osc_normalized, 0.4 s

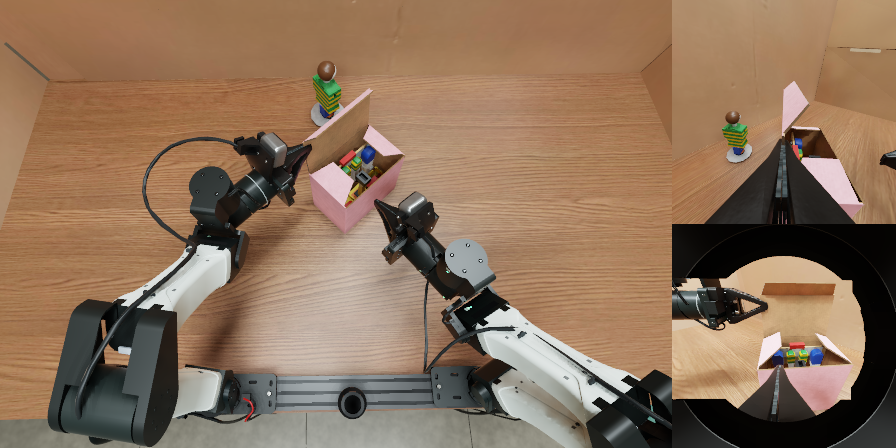R 307 -51 191, 80 60 -8, 60 -80 1, 0. L 401 76 230, 67 -74 0, -74 -67 5, 3. Camera 55 32 784, 35 -1 -94, -3 -100 0

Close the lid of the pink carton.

[0.000, 0.000, 0.000, 0.000, 0.000, 0.000, 1.00, -0.094, -0.083, -0.007, 0.284, -0.345, -0.001, 1.00]
